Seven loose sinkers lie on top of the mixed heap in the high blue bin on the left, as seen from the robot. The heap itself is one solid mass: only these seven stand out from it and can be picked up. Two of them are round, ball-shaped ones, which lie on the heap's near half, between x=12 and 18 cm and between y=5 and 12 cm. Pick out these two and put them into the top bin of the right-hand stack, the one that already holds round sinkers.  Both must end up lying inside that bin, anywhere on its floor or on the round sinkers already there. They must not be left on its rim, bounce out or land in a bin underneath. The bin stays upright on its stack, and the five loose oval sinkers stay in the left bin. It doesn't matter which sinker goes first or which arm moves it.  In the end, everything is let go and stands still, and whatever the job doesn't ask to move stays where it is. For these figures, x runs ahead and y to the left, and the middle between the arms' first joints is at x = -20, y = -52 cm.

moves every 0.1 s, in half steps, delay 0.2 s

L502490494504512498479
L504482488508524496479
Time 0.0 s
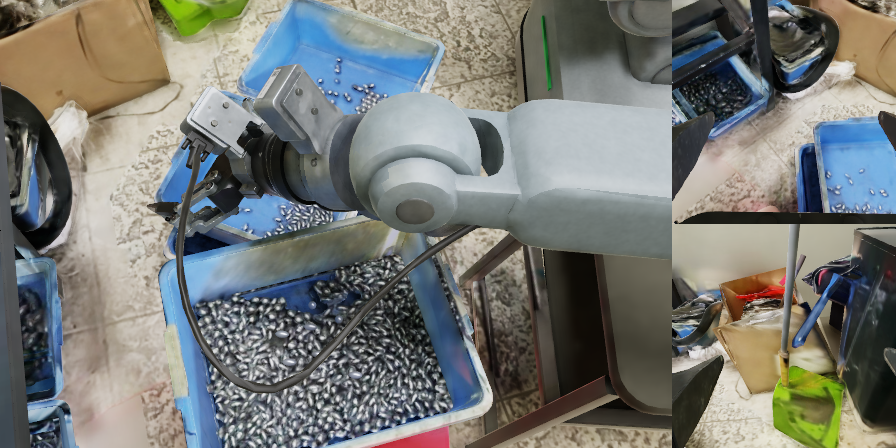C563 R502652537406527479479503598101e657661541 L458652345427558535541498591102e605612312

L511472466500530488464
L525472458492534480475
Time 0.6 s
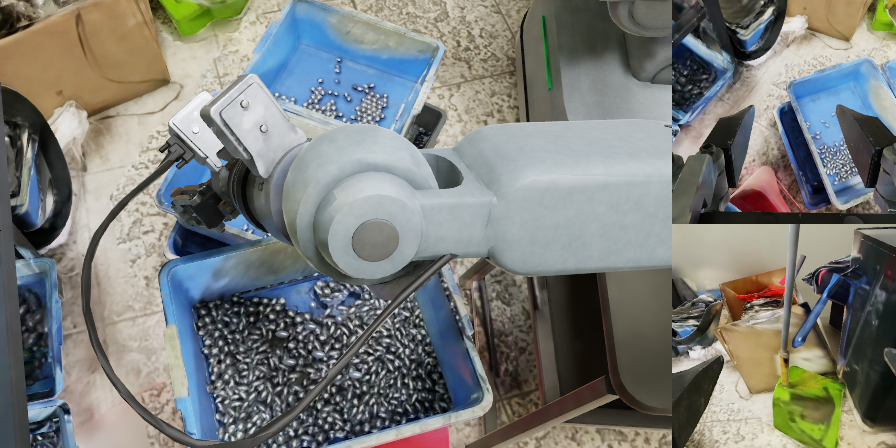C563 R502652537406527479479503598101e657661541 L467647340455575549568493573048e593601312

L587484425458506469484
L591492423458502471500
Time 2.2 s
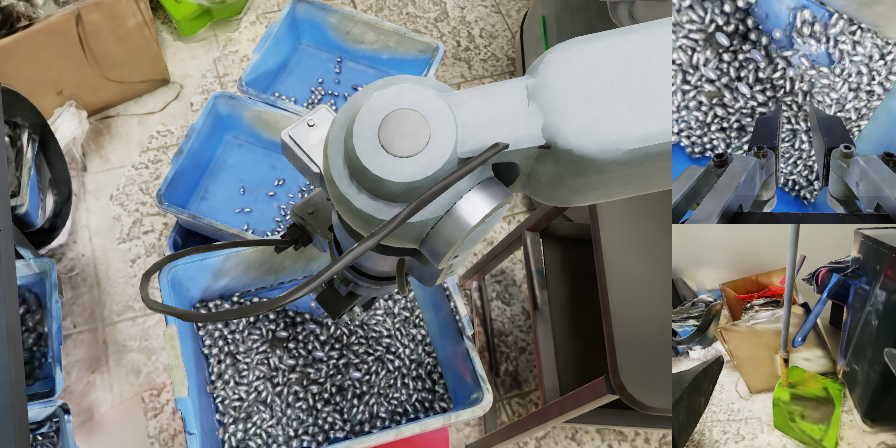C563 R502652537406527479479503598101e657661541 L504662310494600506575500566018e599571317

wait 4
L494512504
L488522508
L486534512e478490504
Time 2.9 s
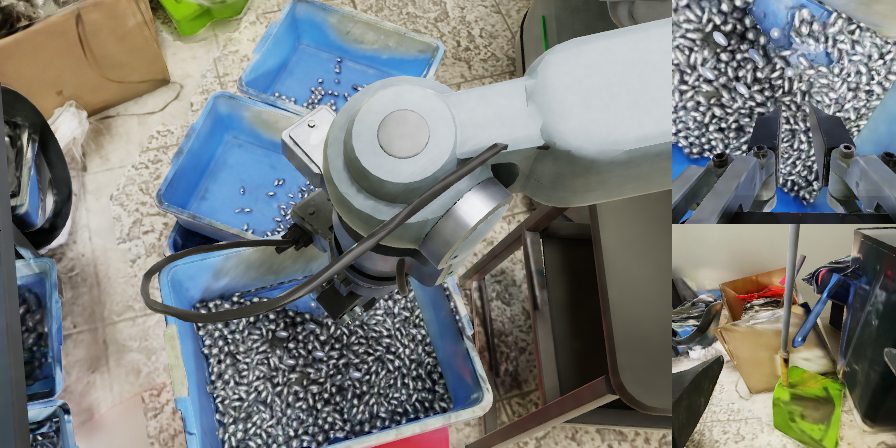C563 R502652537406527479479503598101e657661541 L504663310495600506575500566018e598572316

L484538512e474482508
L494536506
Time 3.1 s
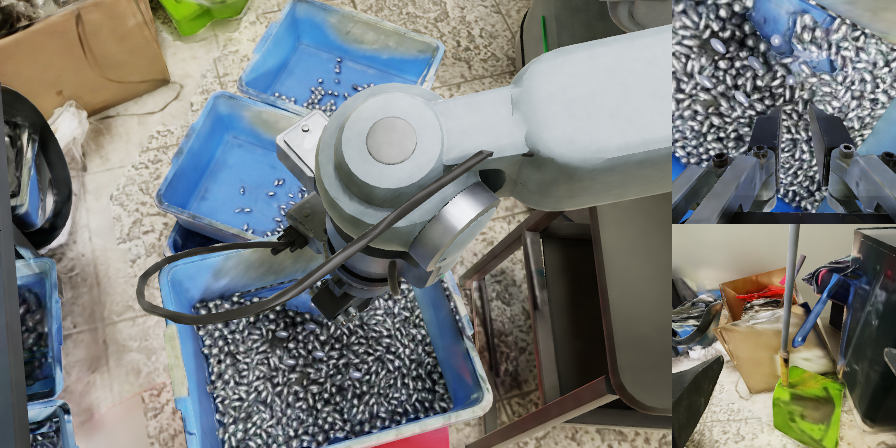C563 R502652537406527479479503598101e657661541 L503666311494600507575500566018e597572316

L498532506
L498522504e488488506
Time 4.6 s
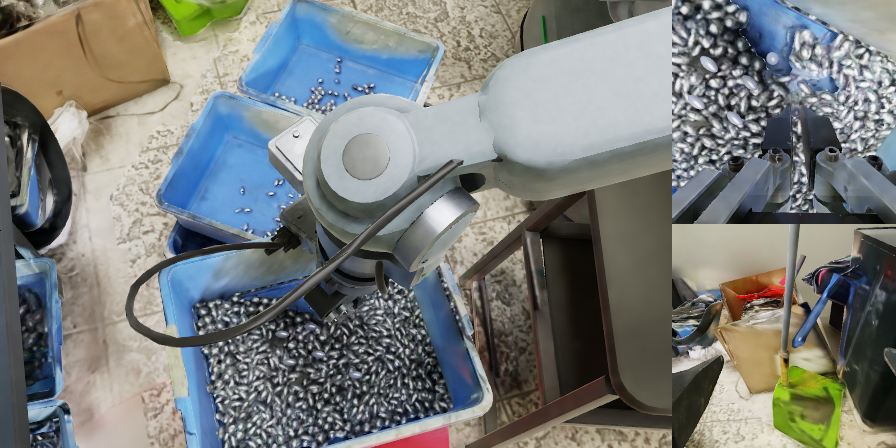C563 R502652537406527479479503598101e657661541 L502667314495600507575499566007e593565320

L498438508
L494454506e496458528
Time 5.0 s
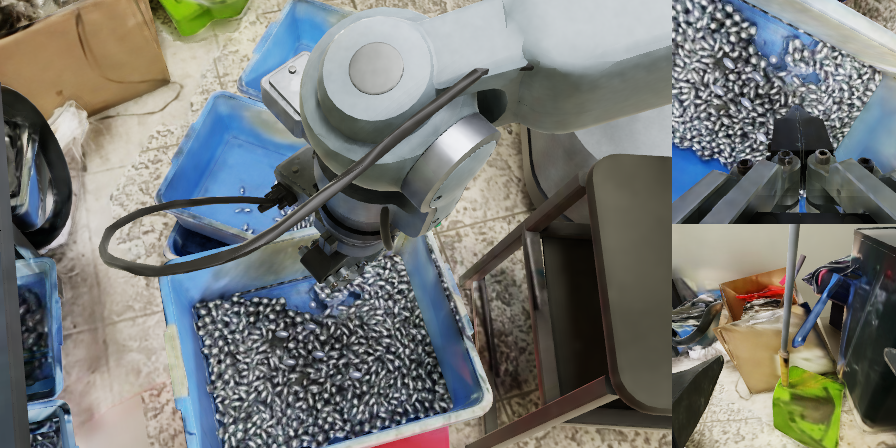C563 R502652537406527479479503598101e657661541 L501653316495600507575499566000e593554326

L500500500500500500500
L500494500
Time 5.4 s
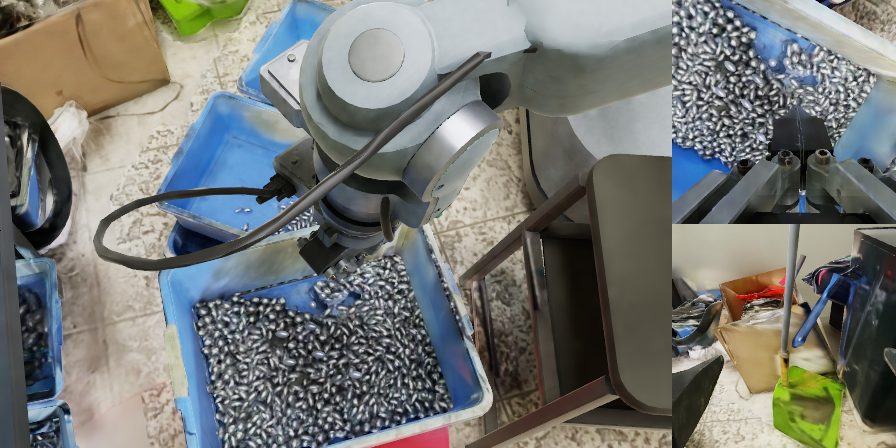C563 R502652537406527479479503598101e657661541 L501652316494600507575500566000e592551327

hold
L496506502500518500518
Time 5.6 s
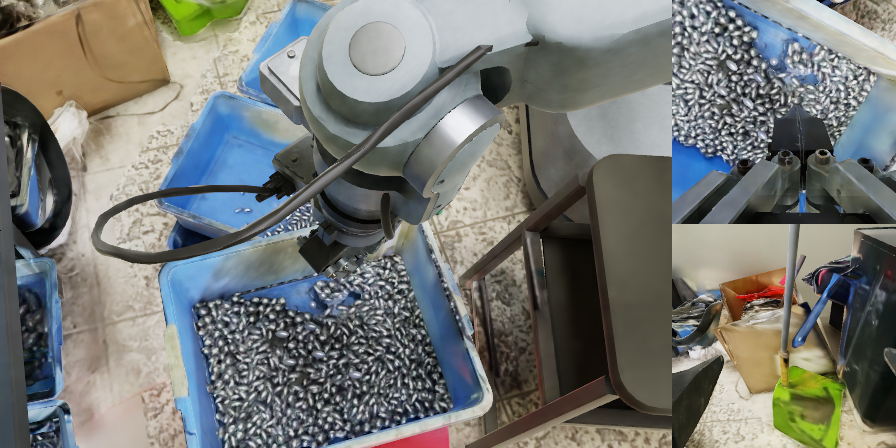C563 R502652537406527479479503598101e657661541 L501652316494600507575500566000e592551328

L494514504500536500518
L494518504500544500515
L494516504500544500500
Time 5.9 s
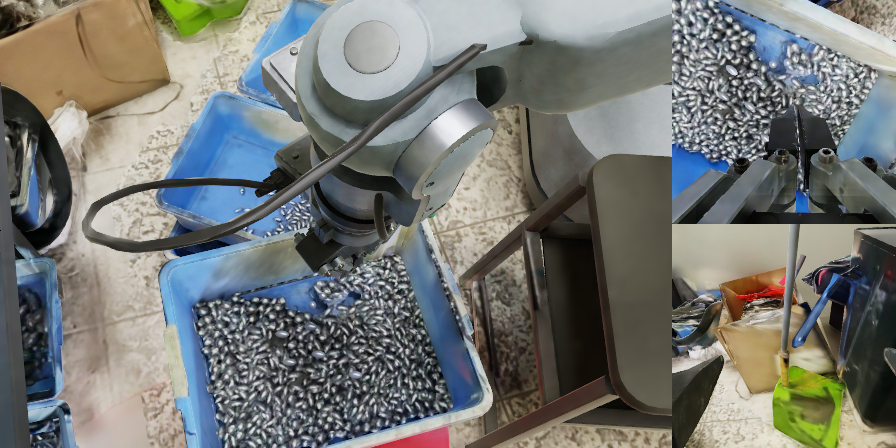C563 R502652537406527479479503598101e657661541 L501652316495600507581500558008e591551327

L492516504500542500500e476496508
L492518504500542500500e472492510
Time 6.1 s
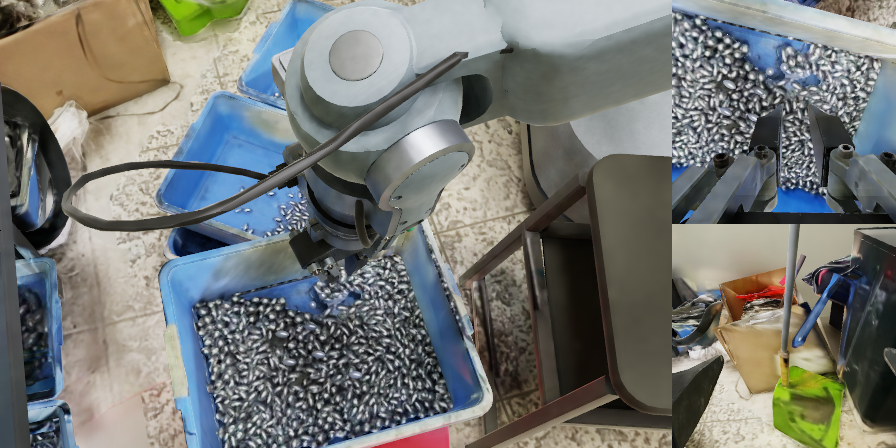C563 R502652537406527479479503598101e657661541 L501654317496600508590500544017e590552327

L494518500500544500500
L492518500500544500500
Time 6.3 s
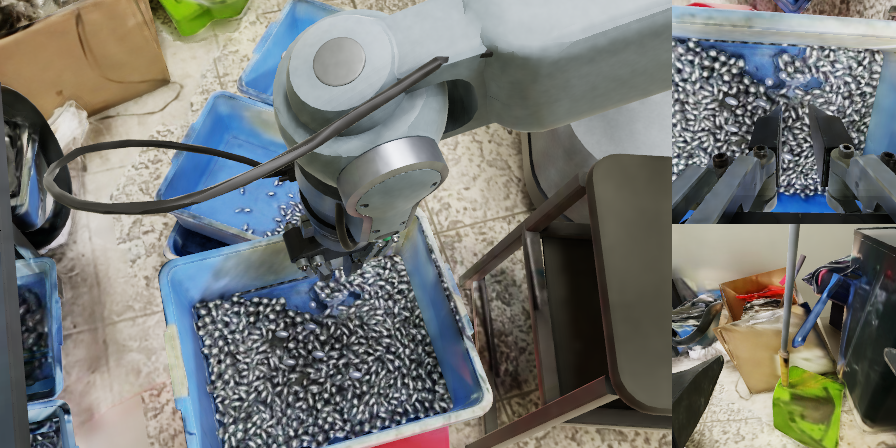C563 R502652537406527479479503598101e657661541 L500656318497600509596500529018e588553327

L492518502500542500500
L492516504500542500500e474498508
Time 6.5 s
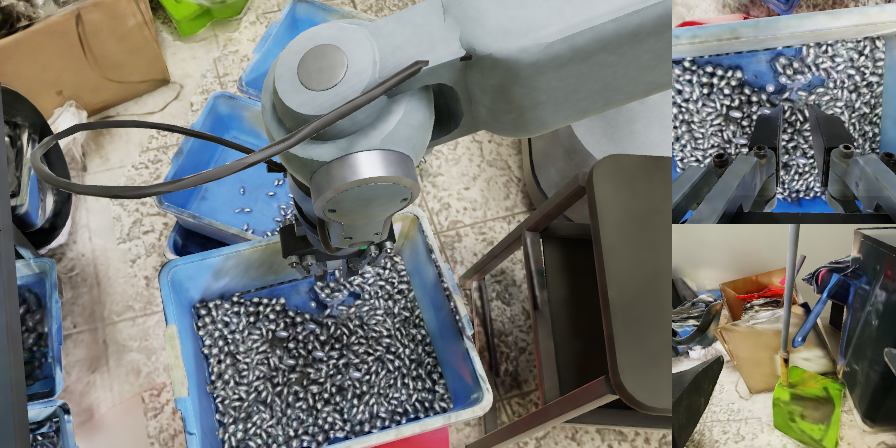C563 R502652537406527479479503598101e657661541 L500658319499600509599500512018e585553327

L492518504500540500500e472494510
L492520500498536500500
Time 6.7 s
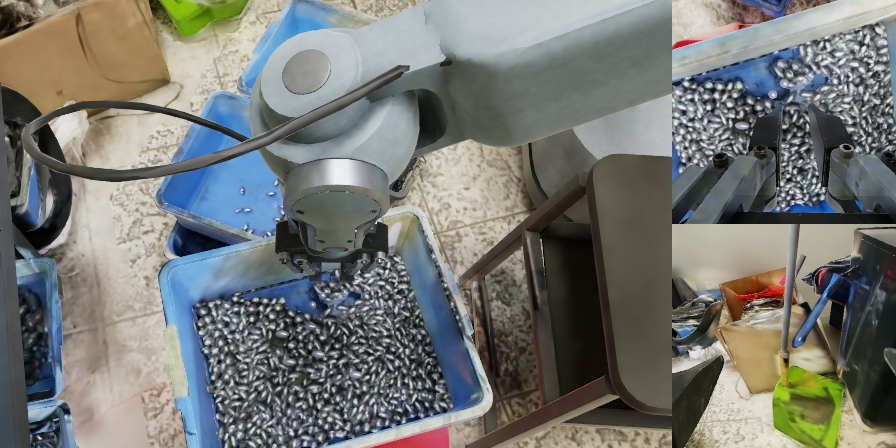C563 R502652537406527479479503598101e657661541 L500660319500600509600500496018e583554327

L492522502500520500500
L490520504
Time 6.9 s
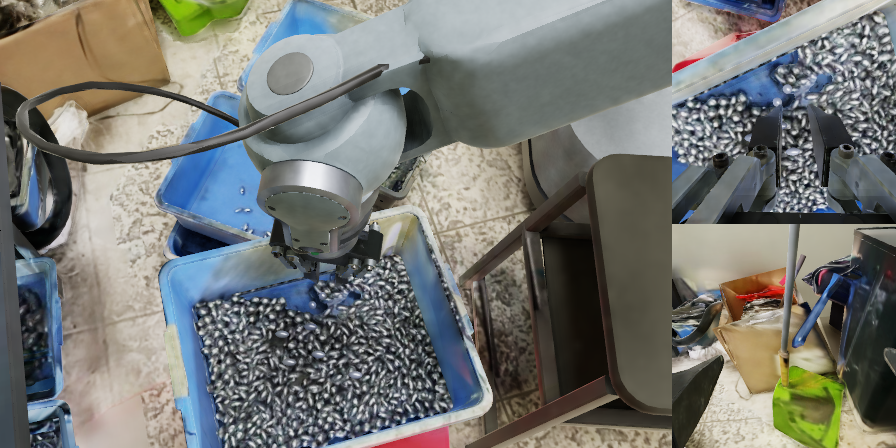C563 R502652537406527479479503598101e657661541 L500662320502600509598500482018e581554328

L494510500
hold
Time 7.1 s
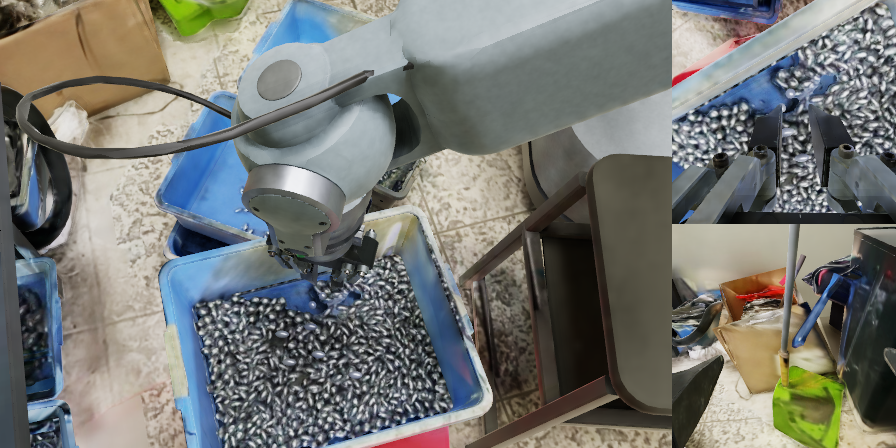C563 R502652537406527479479503598101e657661541 L499664320502600509597500476018e579554328

hold
hold
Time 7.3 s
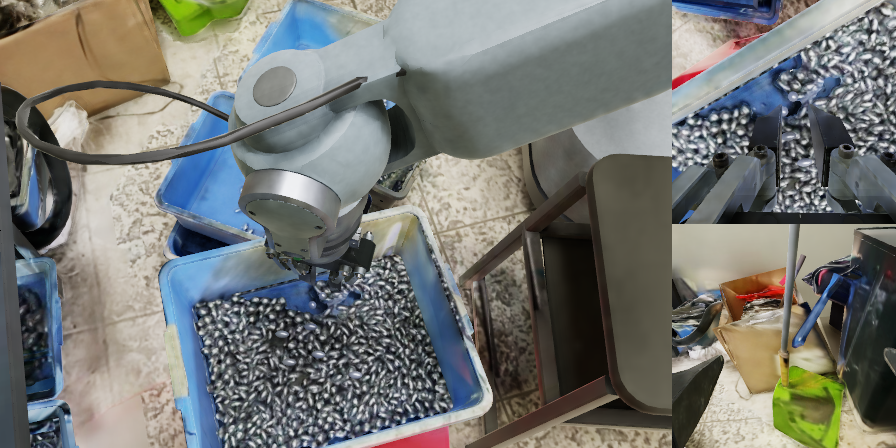C563 R502652537406527479479503598101e657661541 L499665320503600509597500476018e579555328

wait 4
L498510500
L498518500
L502528500
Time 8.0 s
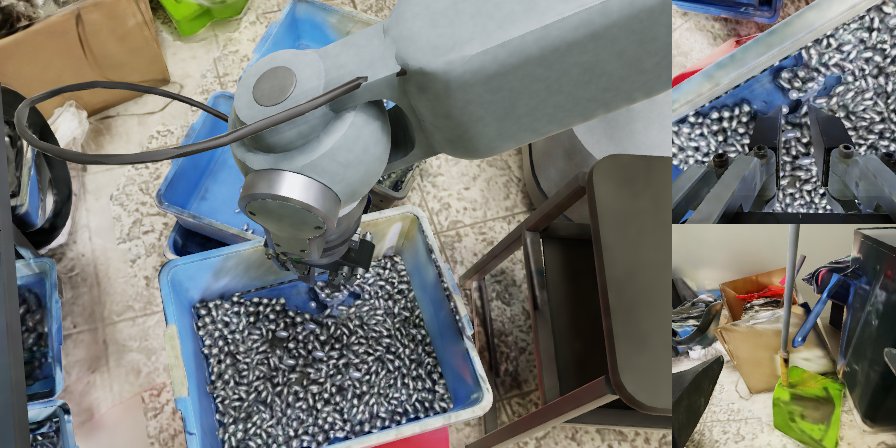C563 R502652537406527479479503598101e657661541 L499665320502600509597500476018e578555328

L502532502
L504530504
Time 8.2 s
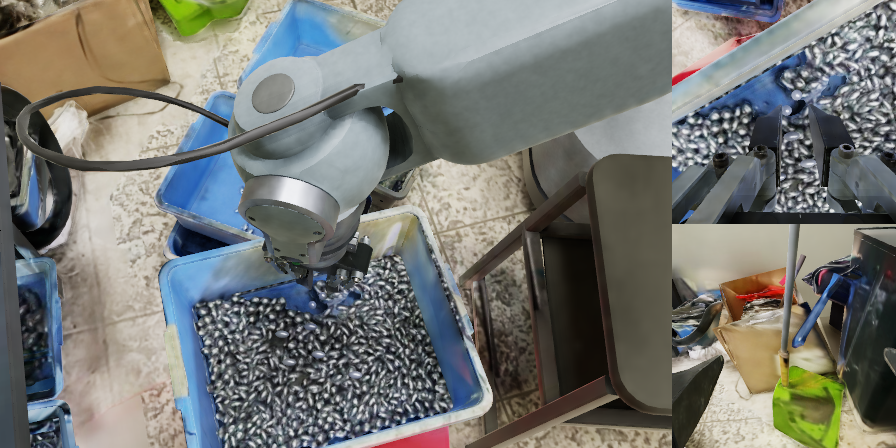C563 R502652537406527479479503598101e657661541 L498667320502600508597500476018e578556327

L504526506
L504518504
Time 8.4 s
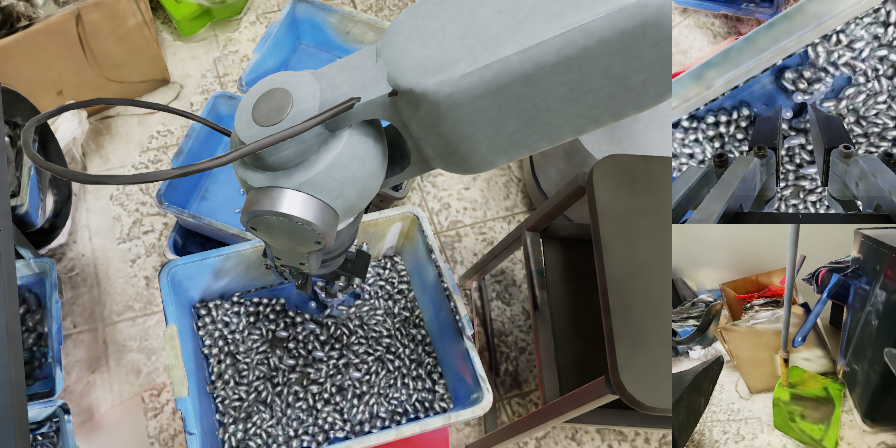C563 R502652537406527479479503598101e657661541 L498670320502600508597500477018e577557327

L504512504
L502508504500500500483
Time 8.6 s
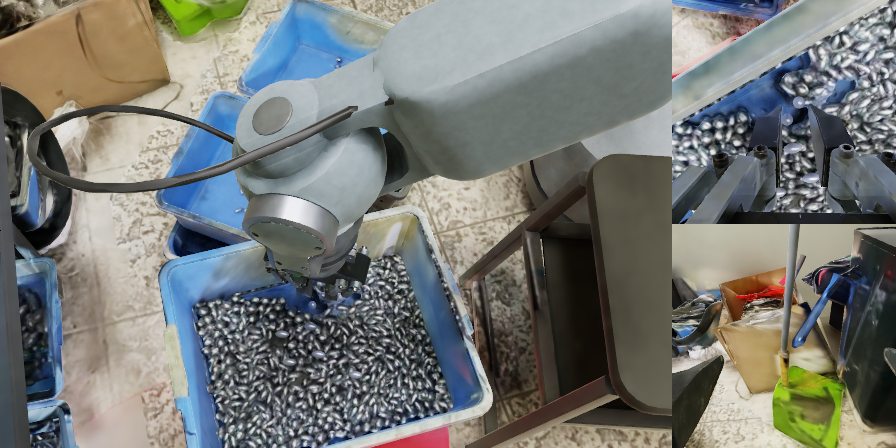C563 R502652537406527479479503598101e657661541 L498672320502600508597500477018e577558327

L502504504500500500482
L504502502500500498490
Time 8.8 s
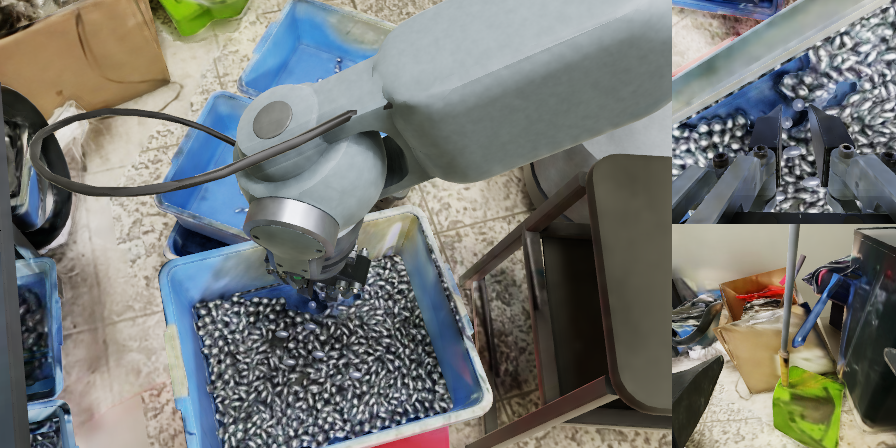C563 R502652537406527479479503598101e657661541 L498673320502600508597500477014e577558326

L504502502500500498494
L502502502500500498494
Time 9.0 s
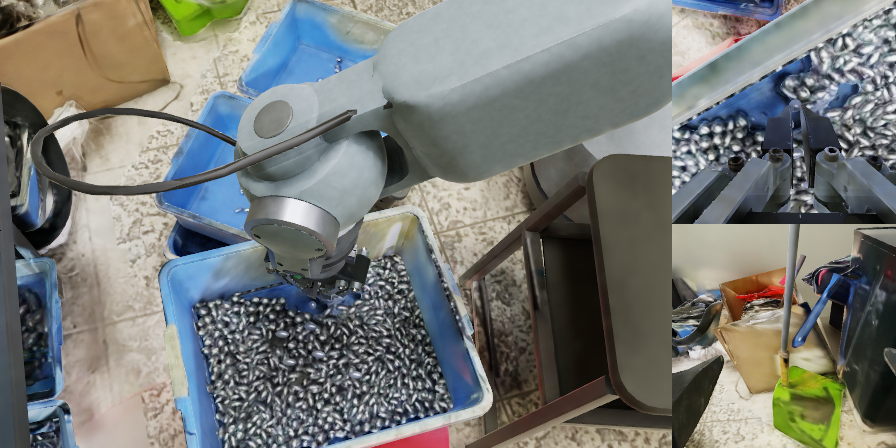C563 R502652537406527479479503598101e657661541 L498673320501600508597500477007e577558326

L502502502500500500494
L504490498
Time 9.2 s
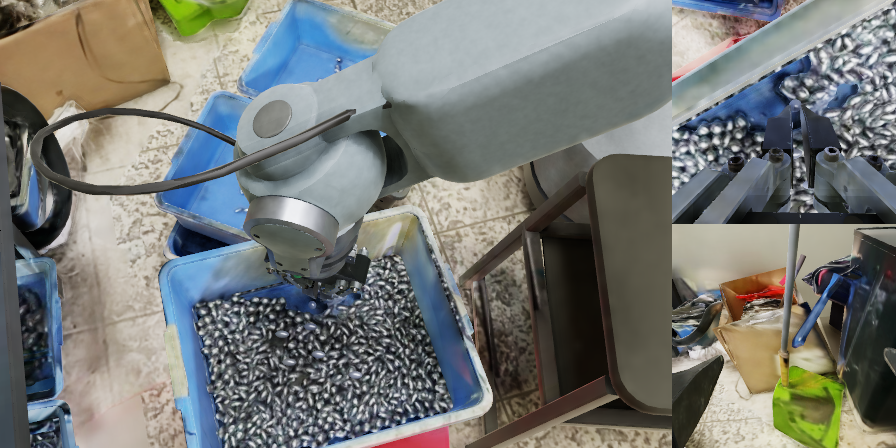C563 R502652537406527479479503598101e657661541 L498673320502600508597500477007e576558326

L504476496
L502454496
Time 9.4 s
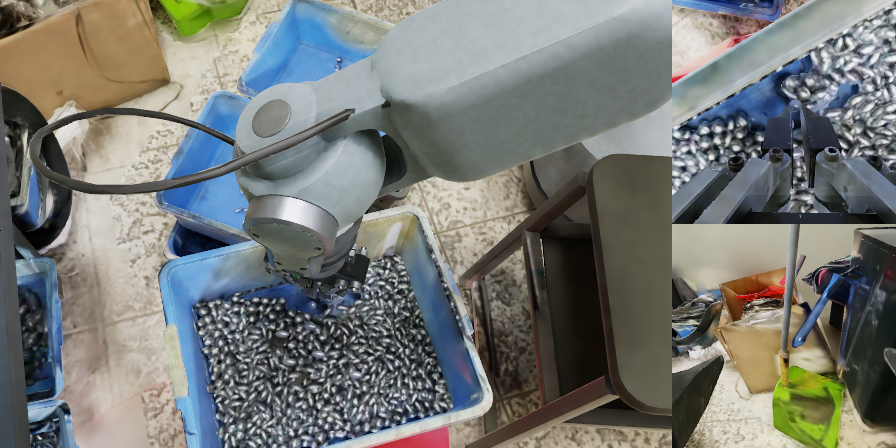C563 R502652537406527479479503598101e657661541 L498673320502600508597500477007e577558327

L500436494
L500422496
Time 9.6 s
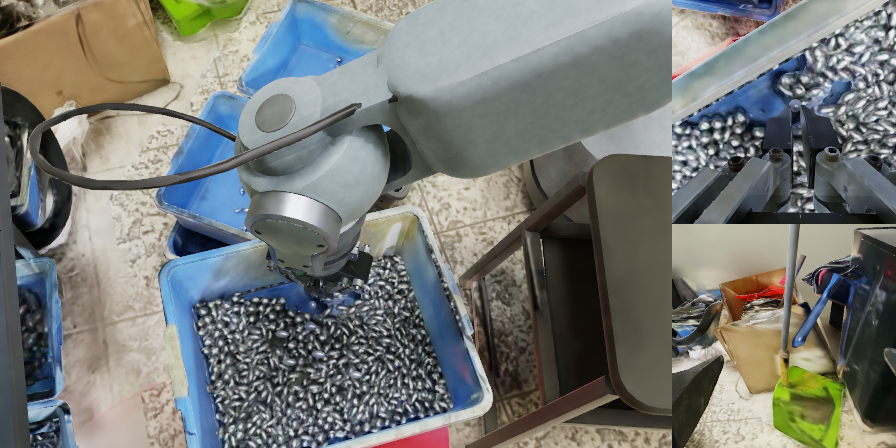C563 R502652537406527479479503598101e657661541 L499670320502600509597500477007e578557327

L504416500
L504434502
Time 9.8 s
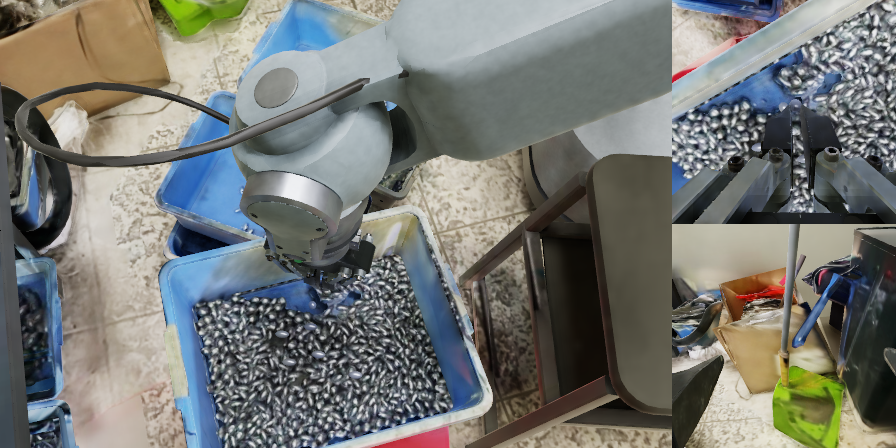C563 R502652537406527479479503598101e657661541 L499663320502600509597500477007e579554328

L502456502e502468524
L504482502e494476520
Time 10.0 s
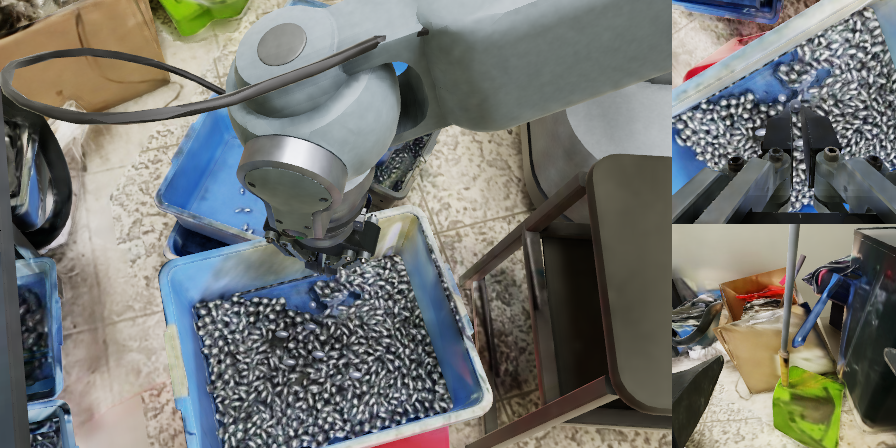C563 R502652537406527479479503598101e657661541 L499655320502600508597500477007e581551329

L504494496
L504502498
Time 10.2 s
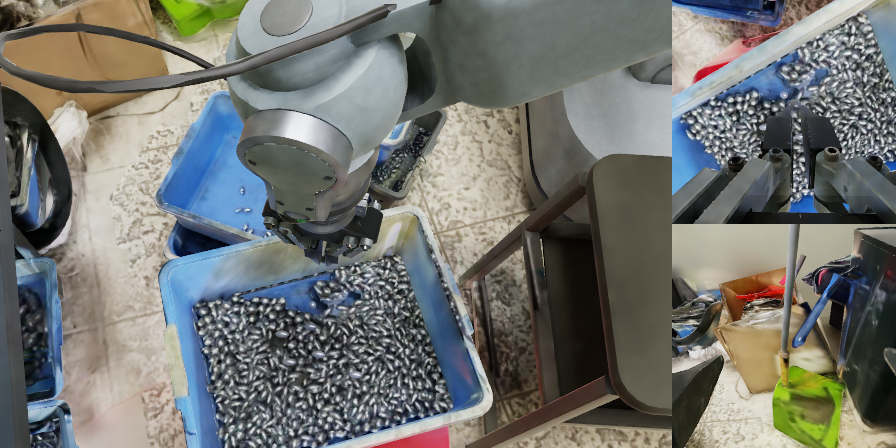C563 R502652537406527479479503598101e657661541 L499651320501600509597501477007e582549331

hold
hold
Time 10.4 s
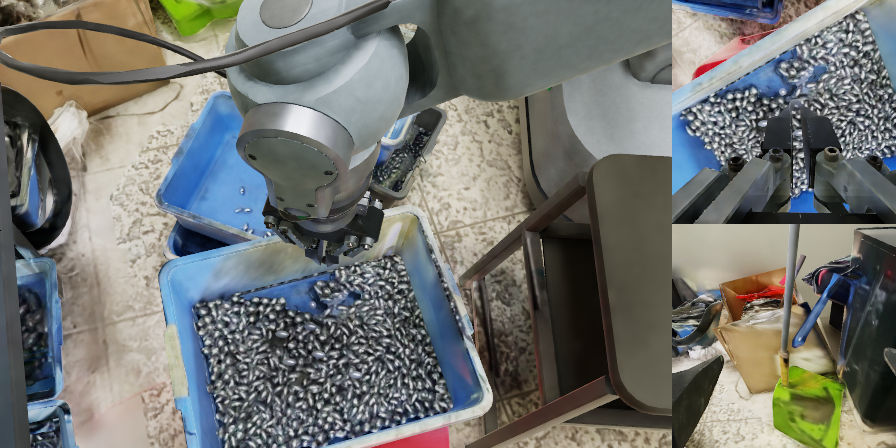C563 R502652537406527479479503598101e657661541 L499651320502600508597500477007e582548332

hold
L502496518
L499490534
L499484566500494498494
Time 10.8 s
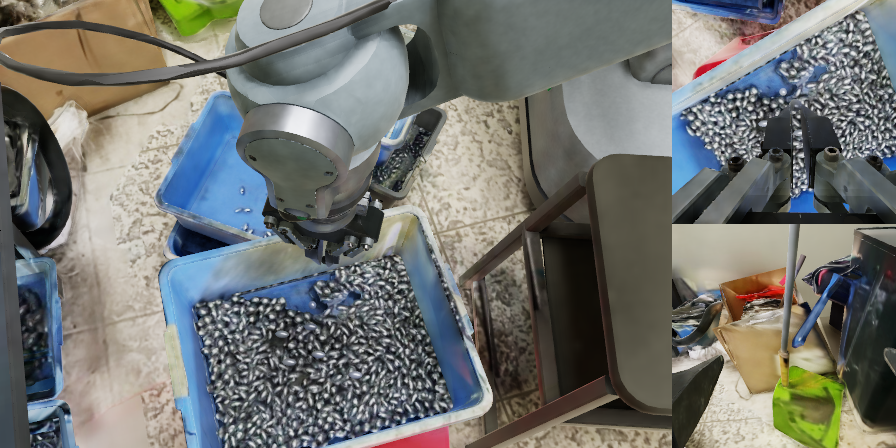C563 R502652537406527479479503598101e657661541 L499651320502600508597500477007e582548332

L497482588500488500494e497454542
L498494614500478500494e495448552
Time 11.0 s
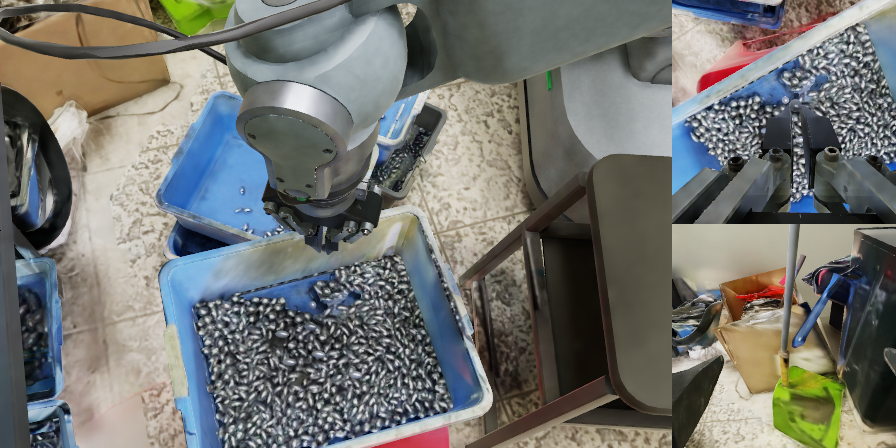C563 R502652537406527479479503598101e657661541 L499650324502600508598500479007e582546334

L504508626500468498494
L508536632502468496494
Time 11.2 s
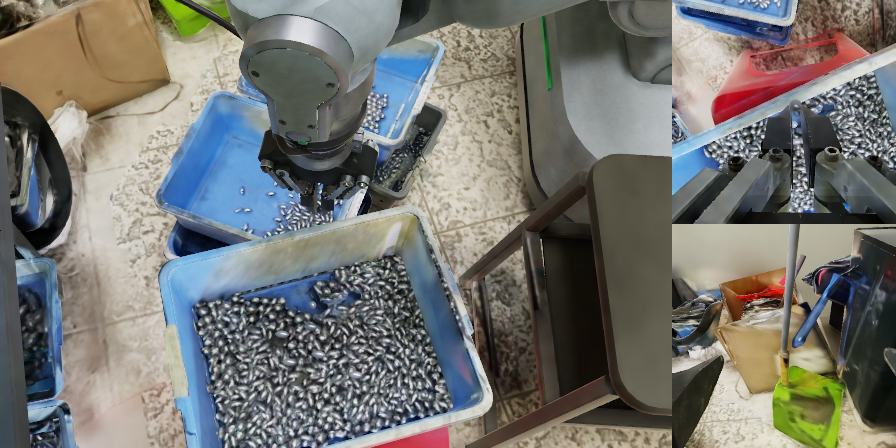C563 R502652537406527479479503598101e657661541 L498647334500600508599501485007e581541338

L506552630500468498494
L510574622500468496494
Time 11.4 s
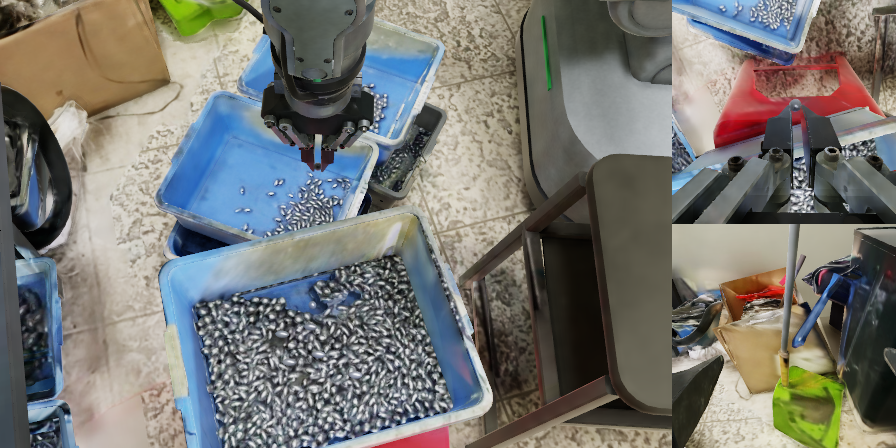C563 R502652537406527479479503598101e657661541 L497649347499600509600501499007e580537343

L512584616500468496494
L514592612500468496494
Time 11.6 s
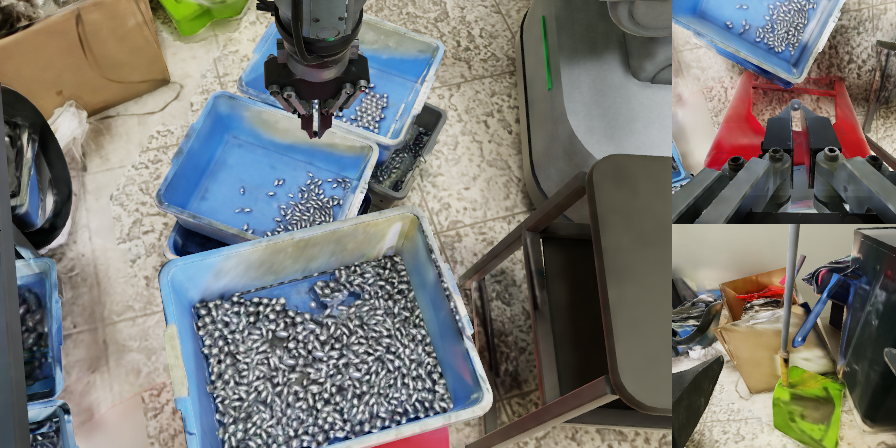C563 R502652537406527479479503598101e657661541 L496654359497600509599502512007e577536345

L514590612500468496495e432524509
L512590610500468496495e422526519
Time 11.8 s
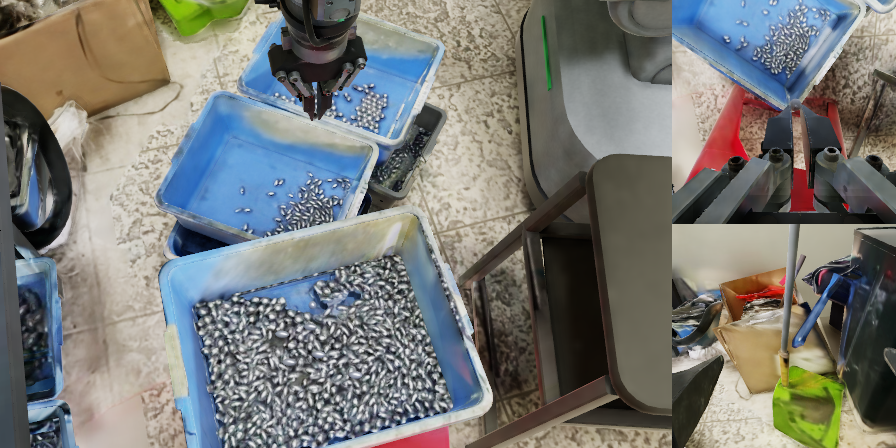C563 R502652537406527479479503598101e657661541 L495663370496600508597501526006e572536347

L512590610500468496495
L512590610500468496495
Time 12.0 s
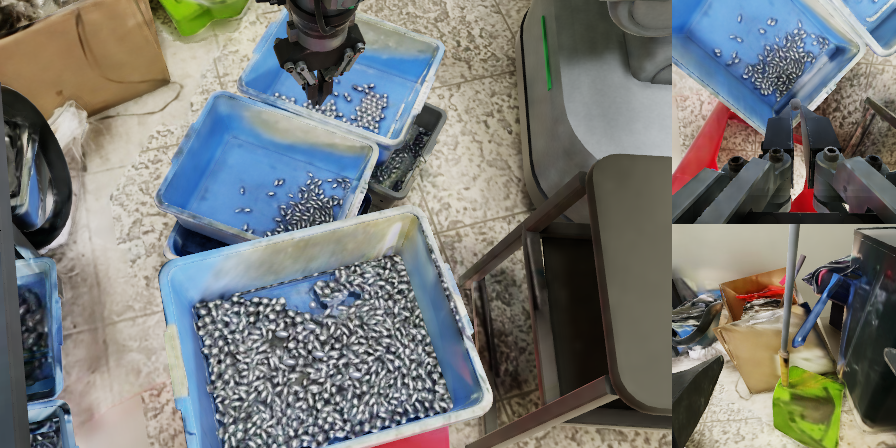C563 R502652537406527479479503598101e657661541 L495672381495600508592501539006e565539349

L512590610500468498495e403530565
L510590608500474498495e399524594
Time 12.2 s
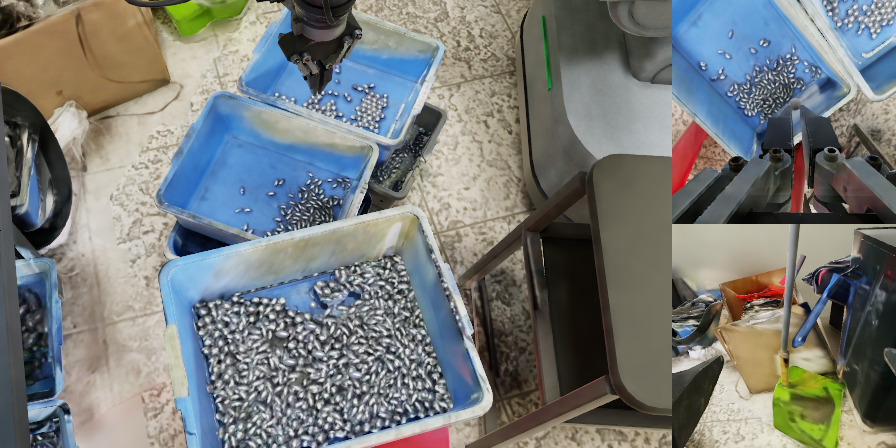C563 R502652537406527479479503598101e657661541 L494680392495600508586501551006e556542352

L510590604498480498495
L509592592498490498495
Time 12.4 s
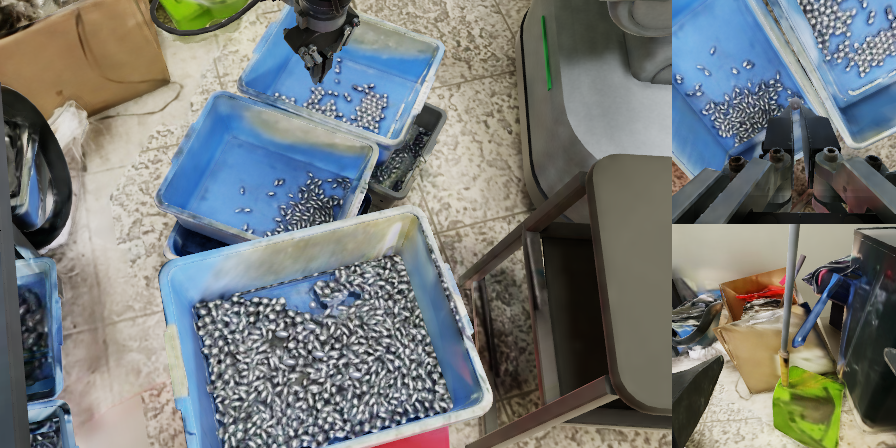C563 R502652537406527479479503598101e657661541 L495689403494599508579500561006e546546358

L507590586
L503588570e433562571
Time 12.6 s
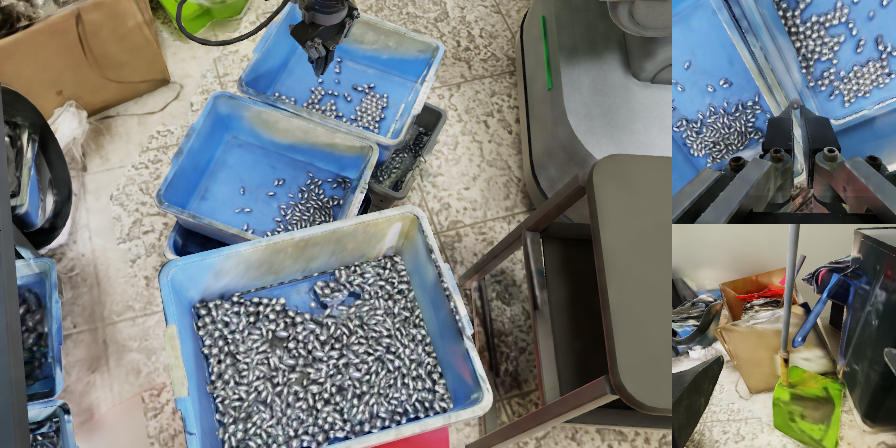C563 R502652537406527479479503598101e657661541 L495698413493600506575501566006e537550367

L503584562e443566557
L501578546
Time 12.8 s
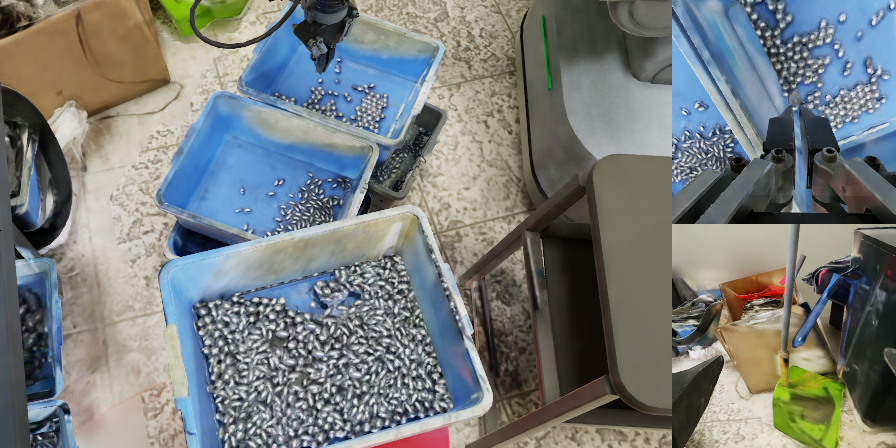C563 R502652537406527479479503598101e657661541 L496707421494600506575500566003e529556374

L501574540
L500500500
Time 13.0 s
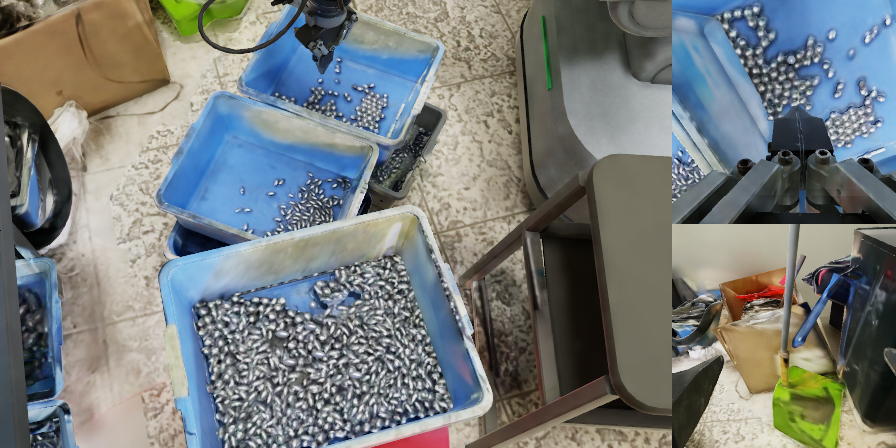C563 R502652537406527479479503598101e657661541 L496715427494600506575501566000e524563380

L500500500
L492506504
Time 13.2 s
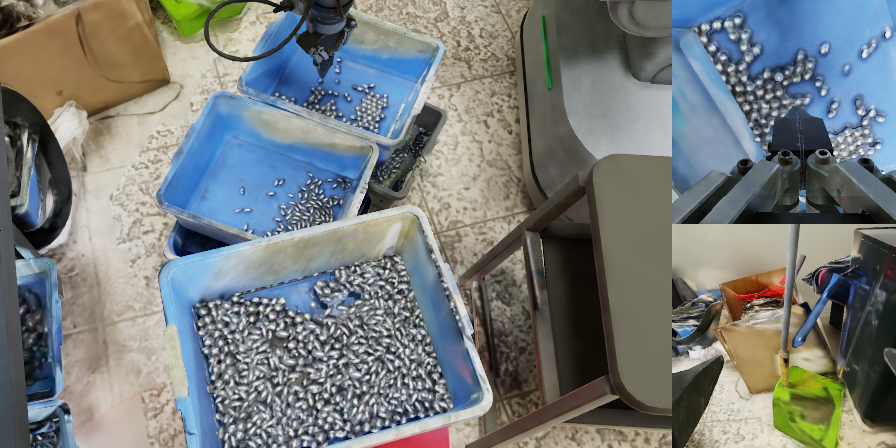C563 R502652537406527479479503598101e657661541 L496721430495600506575500566000e521567382

L510516506
hold
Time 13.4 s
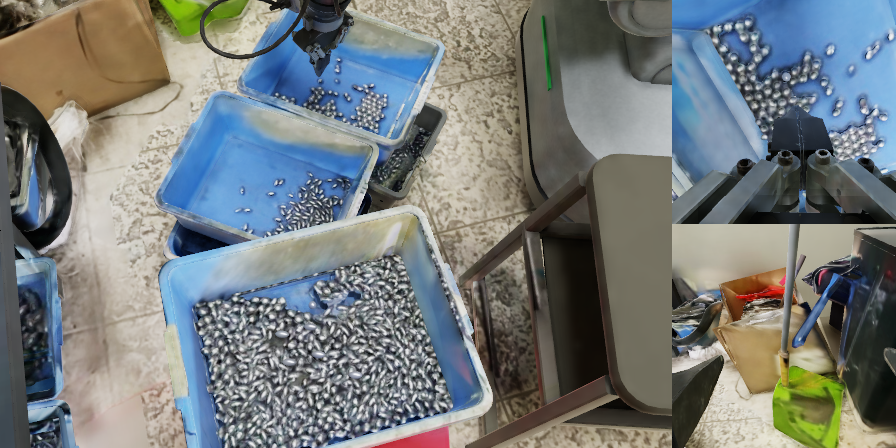C563 R502652537406527479479503598101e657661541 L495720429494600506575501566000e521566382

hold
hold
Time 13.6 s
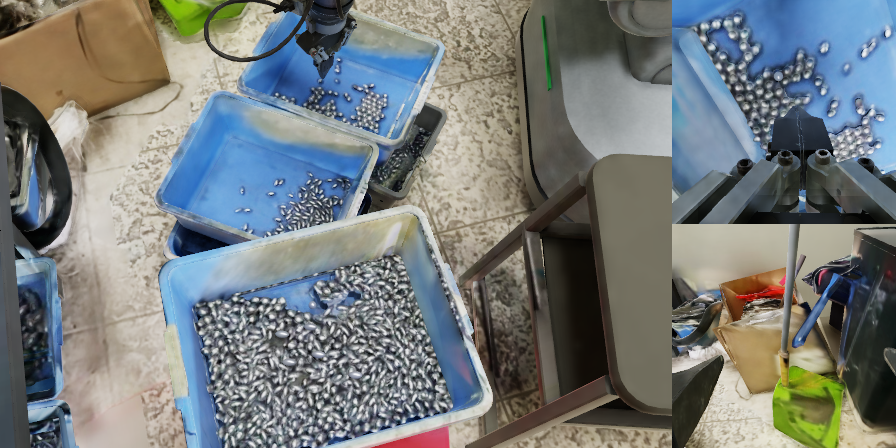C563 R502652537406527479479503598101e657661541 L496721430494600506575500566000e520568383

L494512500500500500515
L488522500500500500515
L482536498500500500515
L480544496500500500506e484552484
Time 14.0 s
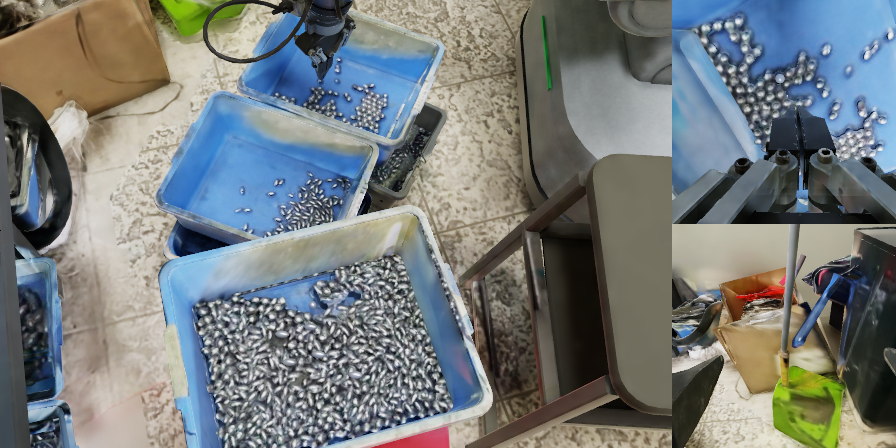C563 R502652537406527479479503598101e657661541 L495722430494600506575500566007e520569383

L486542496e486552480
L494536502
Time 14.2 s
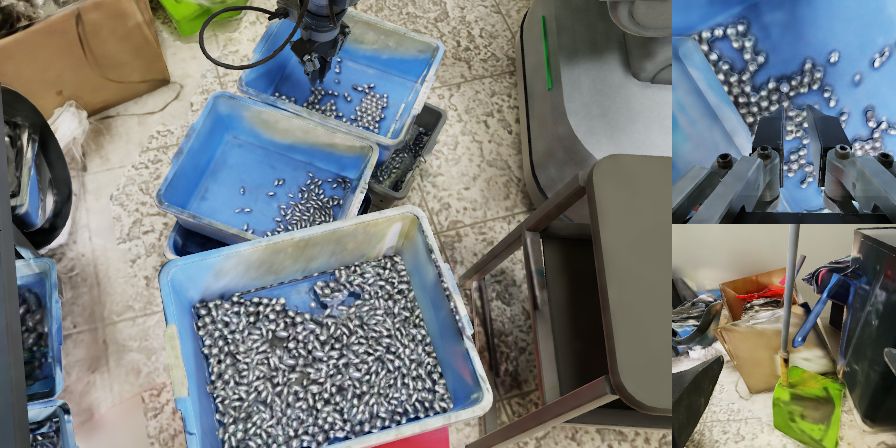C563 R502652537406527479479503598101e657661541 L493726430494600506575500566016e519572383

L496524504
L498518502
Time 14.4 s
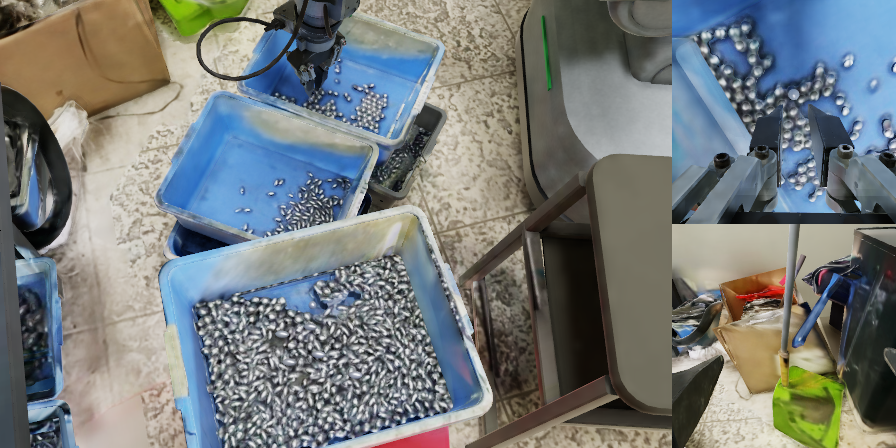C563 R502652537406527479479503598101e657661541 L492730429494600506575500566017e517577381

L498508502
Le500508490
